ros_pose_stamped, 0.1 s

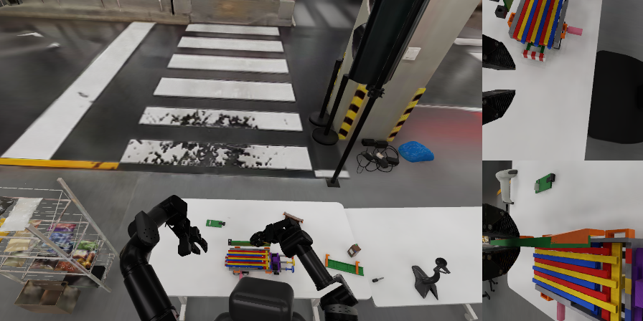R 480 -37 184, 3 70 -71, -100 3 -1, 9. L 435 224 181, -14 -35 -92, -17 93 -33, 26. Camera -95 78 1398, 69 -4 -72, -2 -100 3
right_pose: {position: {x: 0.4799, y: -0.0372, z: 0.1835}, orientation: {x: -0.646, y: 0.662, z: 0.261, w: 0.276}}
right_gripper: {position: 0.0091}
left_pose: {position: {x: 0.4353, y: 0.2242, z: 0.1814}, orientation: {x: 0.072, y: -0.978, z: 0.173, w: 0.086}}
left_gripper: {position: 0.0260}

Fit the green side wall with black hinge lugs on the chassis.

right_pose: {position: {x: 0.4823, y: -0.0406, z: 0.1758}, orientation: {x: -0.642, y: 0.665, z: 0.262, w: 0.278}}
right_gripper: {position: 0.0000}
left_gripper: {position: 0.0263}
